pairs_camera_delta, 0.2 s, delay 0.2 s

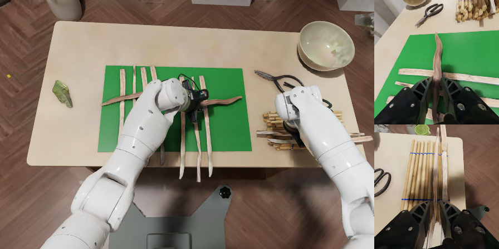R 371 27 901, 34 30 89, 9 93 -35, 17. L 48 -75 950, 46 2 89, 20 97 -13, 15. Camera 890, 8 -36 -93

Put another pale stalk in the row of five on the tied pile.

R: position x=-56 y=-1 z=-15 rotation rx=+2.1 ry=-6.7 rz=-18.1 grip=+1 | L: position x=+0 y=+0 z=+0 grip=-15
